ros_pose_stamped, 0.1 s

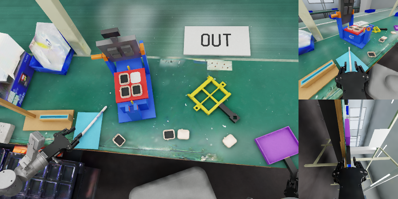R 36 -445 11, 80 -59 0, 0 0 100, 34. L 428 247 60, 50 -76 -43, -83 -55 0, 33. Camera 142 -60 857, 37 0 -93, -31 -94 -12
right_pose: {position: {x: 0.0360, y: -0.4450, z: 0.0107}, orientation: {x: 0.630, y: 0.320, z: 0.317, w: 0.632}}
right_gripper: {position: 0.0343}
left_pose: {position: {x: 0.4284, y: 0.2465, z: 0.0599}, orientation: {x: 0.744, y: -0.400, z: 0.472, w: 0.254}}
left_gripper: {position: 0.0330}

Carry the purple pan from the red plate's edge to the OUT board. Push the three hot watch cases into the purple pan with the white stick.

right_pose: {position: {x: 0.0295, y: -0.4394, z: 0.0102}, orientation: {x: 0.630, y: 0.320, z: 0.317, w: 0.632}}
right_gripper: {position: 0.0356}
left_gripper: {position: 0.0339}
